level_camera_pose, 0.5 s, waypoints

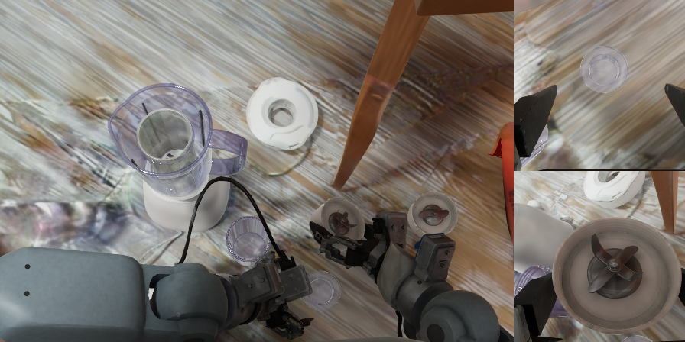R 125 1082 228, -46 66 60, 87 48 14, 87. L 72 1100 119, 53 83 15, 33 -4 -94, 88. Camera 1218, 0 96 28, 100 0 0
R531770307454566560587548514087 L518775280553583515533496406088

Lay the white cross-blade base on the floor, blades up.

R537797316469564570592501540074 L518780279547587516532500405088
